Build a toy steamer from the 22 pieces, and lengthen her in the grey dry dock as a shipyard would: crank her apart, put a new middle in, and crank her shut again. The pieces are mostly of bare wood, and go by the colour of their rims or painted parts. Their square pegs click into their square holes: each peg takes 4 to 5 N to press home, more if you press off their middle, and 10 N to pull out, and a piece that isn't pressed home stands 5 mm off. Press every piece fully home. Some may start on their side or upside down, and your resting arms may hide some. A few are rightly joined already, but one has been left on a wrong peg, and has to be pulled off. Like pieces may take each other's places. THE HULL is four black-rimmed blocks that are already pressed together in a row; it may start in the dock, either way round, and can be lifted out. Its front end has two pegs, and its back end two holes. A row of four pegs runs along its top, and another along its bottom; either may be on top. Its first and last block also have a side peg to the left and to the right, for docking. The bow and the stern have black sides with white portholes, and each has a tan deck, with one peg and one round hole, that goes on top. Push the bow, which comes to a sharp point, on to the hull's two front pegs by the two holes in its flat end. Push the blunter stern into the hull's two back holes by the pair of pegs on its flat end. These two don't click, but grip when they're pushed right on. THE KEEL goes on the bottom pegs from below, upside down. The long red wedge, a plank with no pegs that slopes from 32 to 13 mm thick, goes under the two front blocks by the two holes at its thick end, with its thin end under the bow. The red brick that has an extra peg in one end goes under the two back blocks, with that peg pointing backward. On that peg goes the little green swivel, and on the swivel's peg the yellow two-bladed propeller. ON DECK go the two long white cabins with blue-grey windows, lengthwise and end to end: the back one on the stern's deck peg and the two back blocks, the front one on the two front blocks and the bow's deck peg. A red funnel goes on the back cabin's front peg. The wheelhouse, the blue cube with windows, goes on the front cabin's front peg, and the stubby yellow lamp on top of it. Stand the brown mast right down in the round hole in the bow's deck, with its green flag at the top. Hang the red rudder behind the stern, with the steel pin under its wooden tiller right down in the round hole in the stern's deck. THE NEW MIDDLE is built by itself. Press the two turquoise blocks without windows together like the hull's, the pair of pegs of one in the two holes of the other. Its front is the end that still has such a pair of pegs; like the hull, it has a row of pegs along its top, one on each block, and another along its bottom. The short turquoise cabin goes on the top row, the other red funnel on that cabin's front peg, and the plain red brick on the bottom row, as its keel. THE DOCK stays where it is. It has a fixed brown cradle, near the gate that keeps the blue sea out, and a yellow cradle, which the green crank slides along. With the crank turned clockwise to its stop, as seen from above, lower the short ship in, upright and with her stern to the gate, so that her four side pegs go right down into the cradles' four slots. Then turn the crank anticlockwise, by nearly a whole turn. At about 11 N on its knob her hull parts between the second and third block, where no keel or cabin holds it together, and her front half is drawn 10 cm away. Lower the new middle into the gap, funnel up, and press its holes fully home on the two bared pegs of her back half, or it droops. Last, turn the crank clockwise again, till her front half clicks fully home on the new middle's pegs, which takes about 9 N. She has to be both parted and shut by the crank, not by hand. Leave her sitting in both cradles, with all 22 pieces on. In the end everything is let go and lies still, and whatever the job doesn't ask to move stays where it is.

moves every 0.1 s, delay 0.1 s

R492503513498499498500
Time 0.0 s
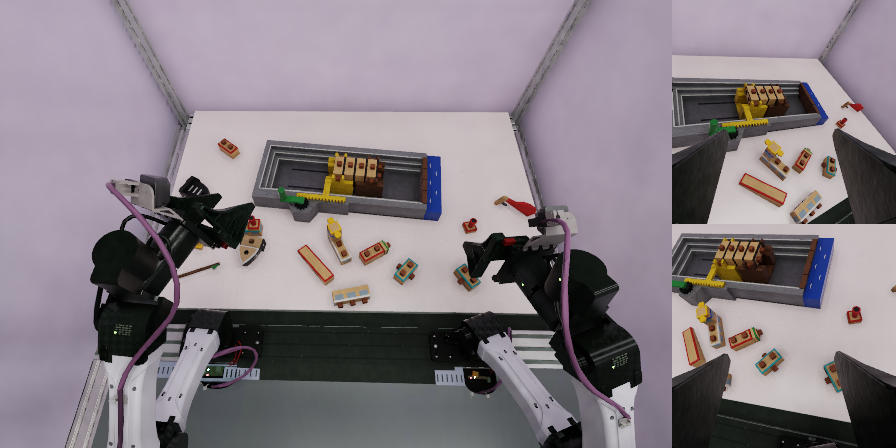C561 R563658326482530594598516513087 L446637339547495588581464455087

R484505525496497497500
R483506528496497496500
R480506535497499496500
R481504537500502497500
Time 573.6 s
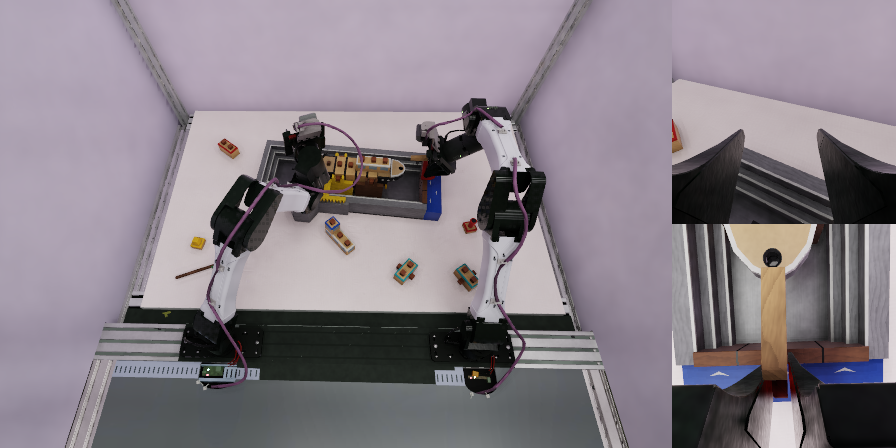C561 R552715405430570512515498599010 L464693434468483593594500533060

R485488502502498509491
R485488502502498508491
R485488502502499508491
R486487502502499508491
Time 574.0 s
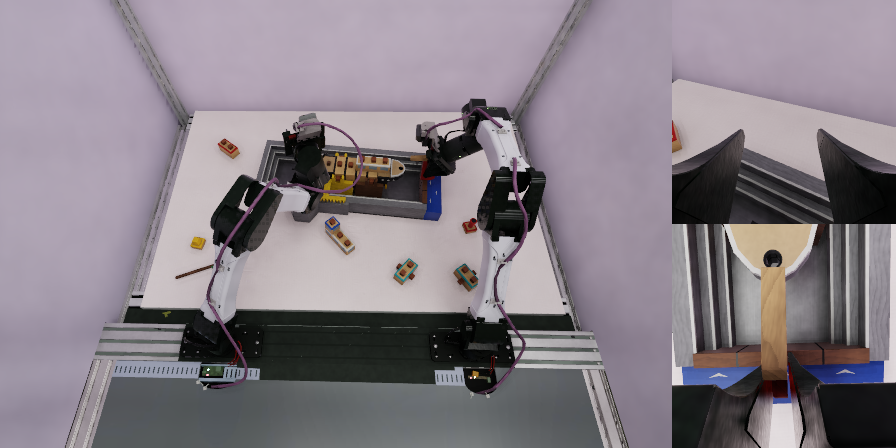C561 R552715405429570512515498599010 L464692435468482593594499533060

R486488502502499508491
R485488502502498508491
R486488502502498508491
R486488502502498508491
R486488501502499508491
R486487502502499508491
R486488501502499508491
R486488502502498508491
R486488501502498508491
R486488501502499508491
R486488501502499508491
R488496501501499505491
R490504500501499502491
R485506500501499503491
R479508501502499504491
R474510502501499505491
R469512502501498506491
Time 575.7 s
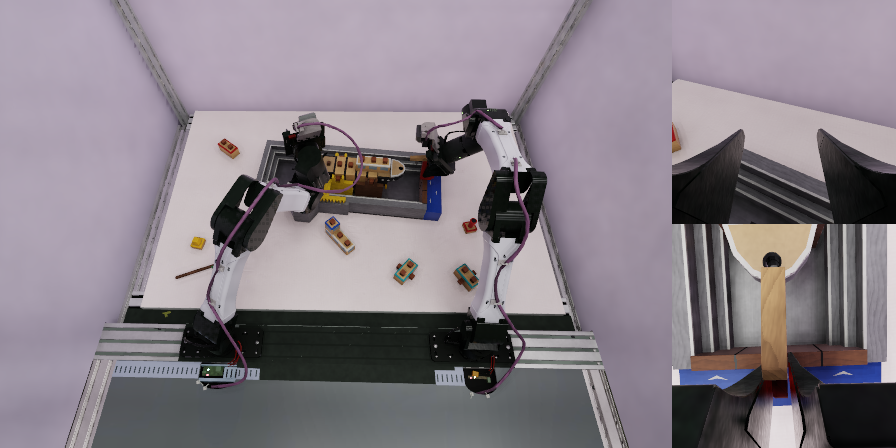C561 R551715405429569514516495599010 L464692435468482593594499533060

R467514502500498506491
R466516500499497506491
R471516499498498506491
R476516497497498505491
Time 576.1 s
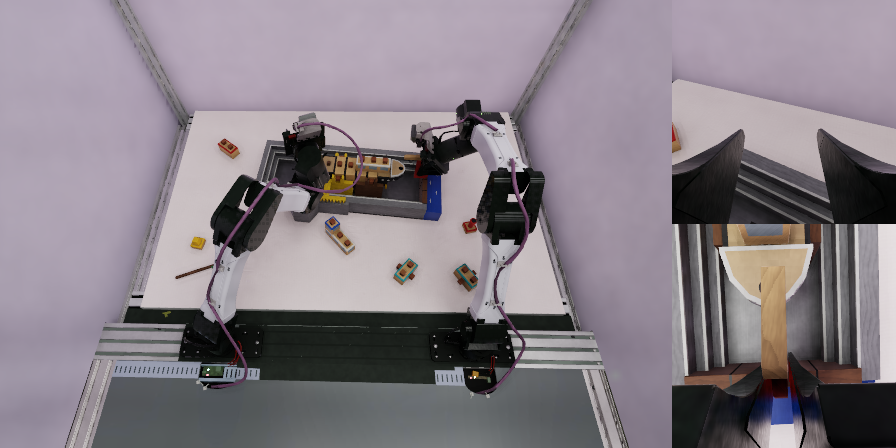C561 R547716407427566517515492599010 L464692435468482593594499533060

R480515495496498504491
R488506498497499504491
R493495503500501504491
R494494503500501504491
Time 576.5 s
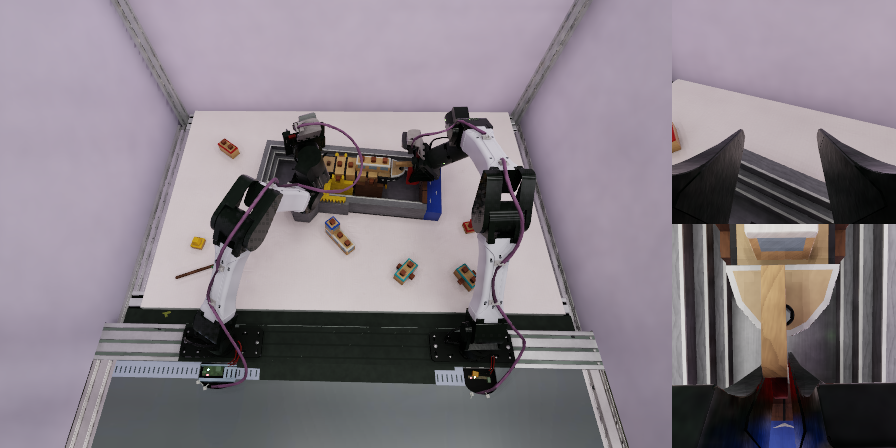C561 R543721405426567512512496599010 L464692435468482593594499533060

R494494503500501504491
R494494503501501504491
R494494503501501504491
R494494503501501504491
R493494502500501504491
R493494501500500504491
R494494501500500504491
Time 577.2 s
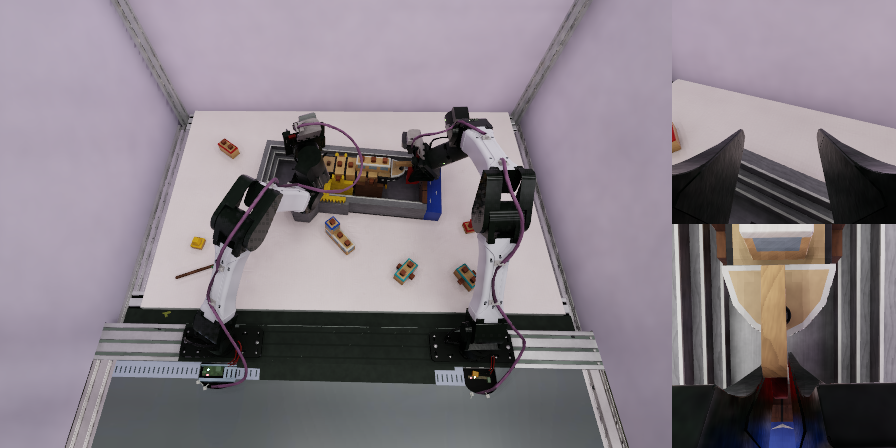C561 R542721405426566513513495599010 L464692435468482593594499533060

R495494501500500504491
R495494501500500504491
R494494501500500504491
R494494500500500504491
R494493500500500504491
R494494501500500504491
R494493501500500504491
R494494500500500504491
R494494500500500504491
R494494500500500504491
R494494500500500504491
R494494501500500504491
R494494501500500504491
R495494500500500503491
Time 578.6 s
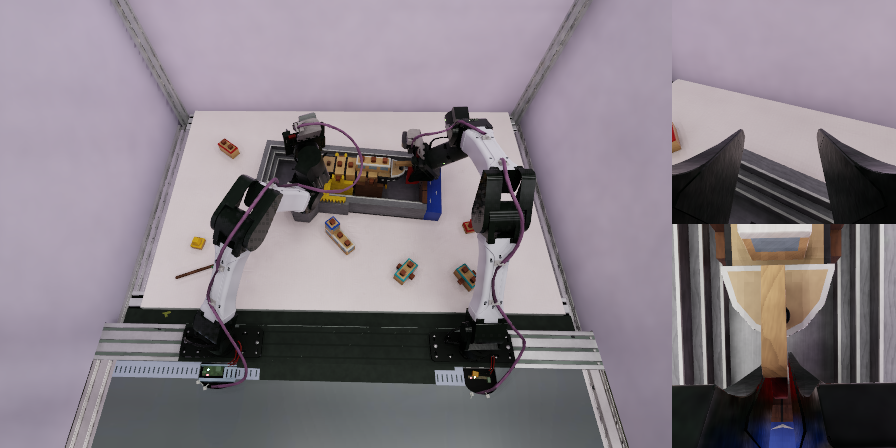C561 R542721405426566513513496599010 L464692435468482593594499533060

R495494501500500503491
R495494501500500503491
R496494501500500503491
R496494501501500503491
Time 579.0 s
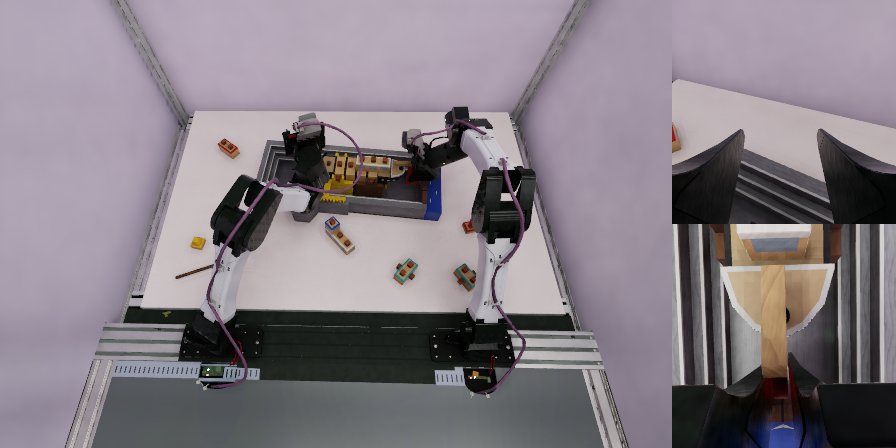C561 R542721405426566513514496599010 L464692435468482593594499533060

R496494501501499503491
R496494501501499503491
R496494501501499503491
R496494501501499503491
R495494500501499503491
R496494501501499503491
R496494500501499503491
R496494501501499503491
R495494500501499503491
R495494500501499503491
R496494501501499503491
R496494501501499503491
R496494501501499503491
R496494500501499503491
R496494501501499503491
R496494501501499503491
R496494501
R496495501
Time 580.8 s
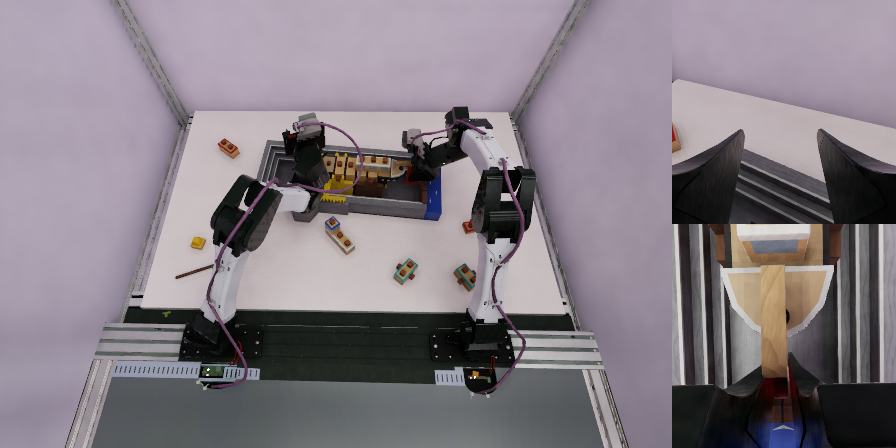C561 R542721405426566513514496599010 L464692435468482593594499533060

R497495501
R497495501
R497495501
R497495501
R496495501
R497495501
R498495501
R498495501
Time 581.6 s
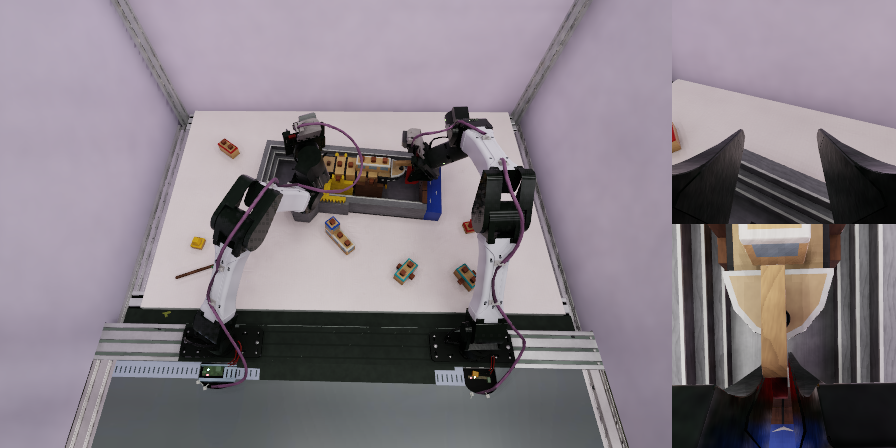C561 R542721405425565513514496599010 L464692435468482593594499533060

R498496501
R498496501
R498496501
R498496501
R498496501
R498496501
R498496501
R498496501
R499496501
R500497501
R500497501
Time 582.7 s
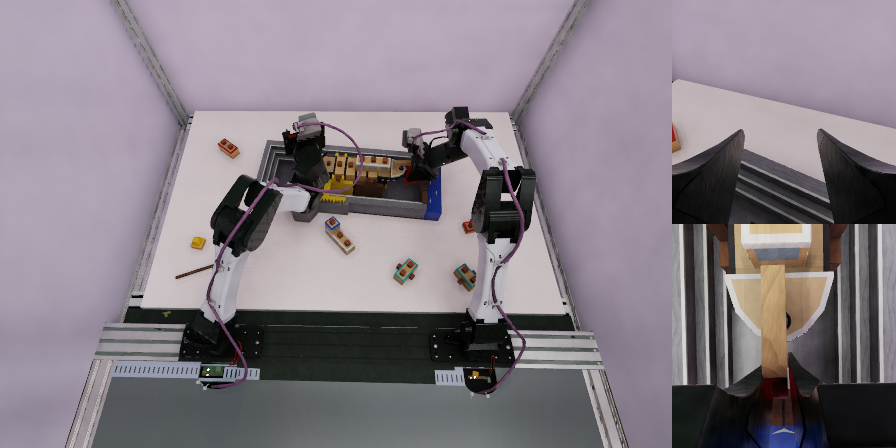C561 R541720405424564513513497599010 L464692435468482593594499533060

R500497501
R500497501
R500497501
R500497501
R500497501
R500497501
R500498501
R500497501
R501497501
R500495500
R500492499
R500492499
R500492499
R500493501
R500493502501500499491
R500493502
R500493502
R500495501
R500495500
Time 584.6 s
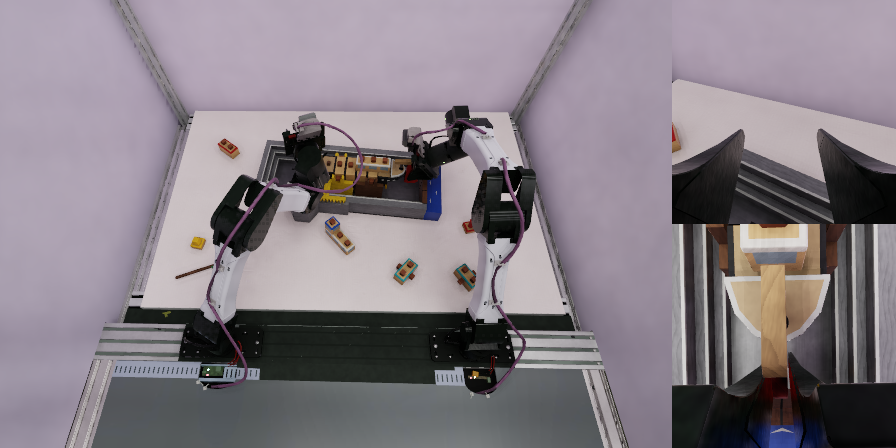C561 R541720406424564513513496599010 L464692435468482593594499533060

R500495500
R500495500
R500495500
R500496500
R500496500
R500495501
R500495501
R500495501
R500496500
R500497500
R500497500
R500497500
R500497500
R500497500
R500497500
R500497500
R500497501
R500497501
R500497501
R500497501
R500497501
R500497501
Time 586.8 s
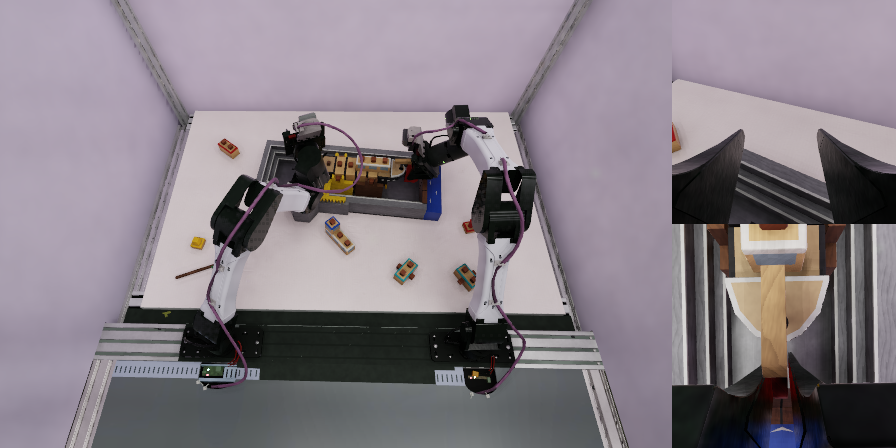C561 R541719406424564513513496599010 L464692435468482593594499533060

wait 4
R501505499499500499491
R501512499498500499491
R501517498496500499491
R501523497494500499491
R501525497494500499491
